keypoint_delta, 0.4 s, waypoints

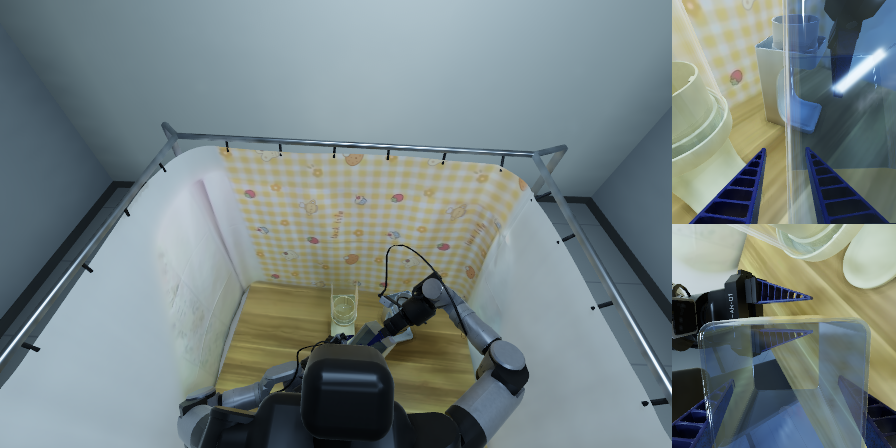R 144 1052 383, -73 64 -25, 52 75 42, 97. L 81 1115 408, 74 31 60, 62 1 -78, 39. Camera 1278, 0 75 66, 100 -1 0

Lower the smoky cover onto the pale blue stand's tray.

R499499501511516508490486492 L470490480503500496497500504
